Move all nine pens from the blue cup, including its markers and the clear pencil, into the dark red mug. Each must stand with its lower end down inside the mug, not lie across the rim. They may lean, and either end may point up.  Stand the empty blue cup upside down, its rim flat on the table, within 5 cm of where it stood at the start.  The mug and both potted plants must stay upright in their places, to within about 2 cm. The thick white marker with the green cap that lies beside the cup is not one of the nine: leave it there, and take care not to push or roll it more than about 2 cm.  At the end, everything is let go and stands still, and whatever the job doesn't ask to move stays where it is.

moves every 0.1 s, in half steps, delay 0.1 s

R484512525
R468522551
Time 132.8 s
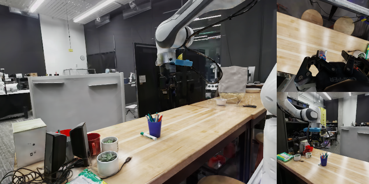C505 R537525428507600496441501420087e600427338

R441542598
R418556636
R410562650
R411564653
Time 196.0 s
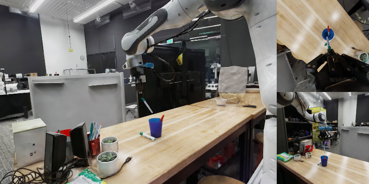C505 R503525458515599500486502401011e571436370

hold
hold
hold
hold
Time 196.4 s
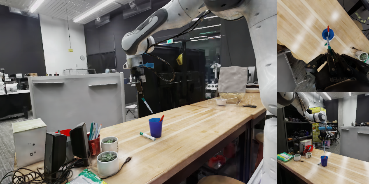C505 R503525459515599500486502401011e571436370

hold
hold
hold
hold
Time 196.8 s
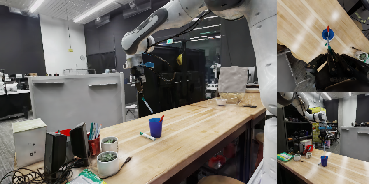C505 R503525458515599500486502401011e571436370

hold
R472494487501510508490
R442488478504522515490
R393476459506540526490
R355466448507552535490
R330464441504558538490
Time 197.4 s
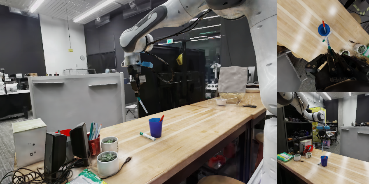C505 R494523454506600498473500404011e571436369

R323464437501560540490
R320474438496562539490
R320484441493564540490
R332500449490562537490
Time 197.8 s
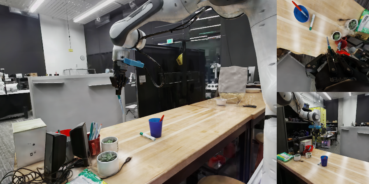C505 R468517442485599499446491416011e569436366

R343512454488558536490
R378520470489546529490
R407524482491536523490
R445520497495522514490
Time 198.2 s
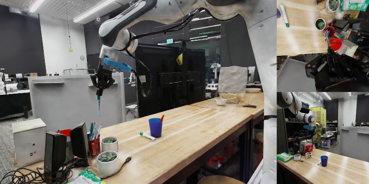C505 R447517433468595499429475434011e565437366

R469514505497512508490
R484510508500506503490
R487508511
R487508511
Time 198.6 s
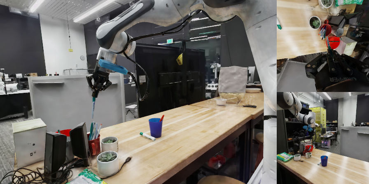C505 R443518432465594499426471439011e564438366

R487508511
R489508509
R491508506
R494504505
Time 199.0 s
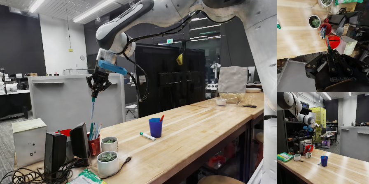C505 R442518432464593500426471440011e563438366

R496500505
R498496506
R499496504
hold
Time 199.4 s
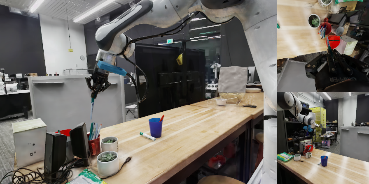C505 R441519433464593500425471440011e563438367

hold
hold
hold
hold
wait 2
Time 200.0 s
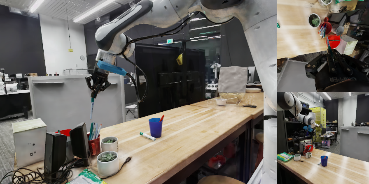C505 R441519433464593501425471440011e563438367

hold
R499520487501512496490
R499538474503526492490
R494566464502522494490
R490586456503514500490
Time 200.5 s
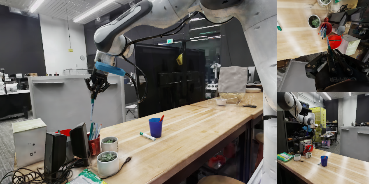C505 R441521432467594503421474445011e562439367

R493600458502506501490
R498606462
R500596466
R501582468
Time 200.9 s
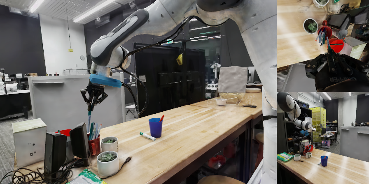C505 R438535425468595504418475448011e558441366

R500570470
R501562471
R502552474
R502546477
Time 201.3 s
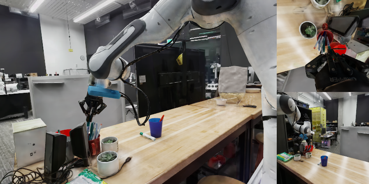C505 R437546421468595504418475448011e555443367

R505530484
R507516490
R509506494
R510500497
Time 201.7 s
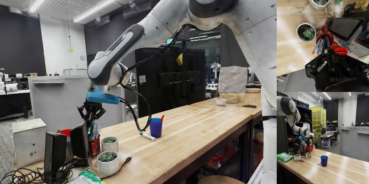C505 R436551419468595504418475448011e553444367

R510502497502502504514
R511502495503502502511
R511500495502500501511
R509496494
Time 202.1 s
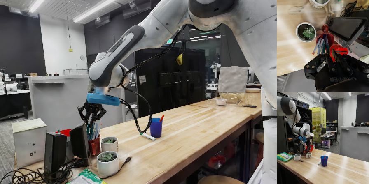C505 R436552419467594506418475448021e553444367

R513468499
R517442507
R560434526494514501500
R605436539489528502500
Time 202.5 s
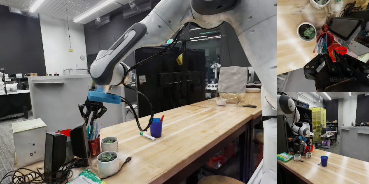C505 R437548420466594507418474449022e556442366

R646458547482540501500
R671478548479548502500
R680492545478552503500
R678498541476554505500
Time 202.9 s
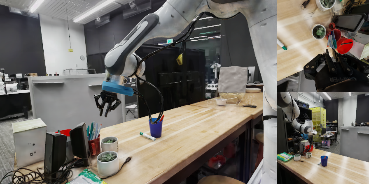C505 R456542429466594508410470467022e567435363

R674500540477554508500
R667498543479554509500
R663498545479554509500
R662496546480556510500
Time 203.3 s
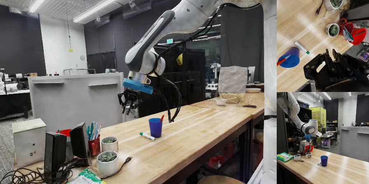C505 R483543437466594507406466497022e579431358

R659498547480556510500
R657500546479554512500
R655504546477554511500
R653506545477554511500
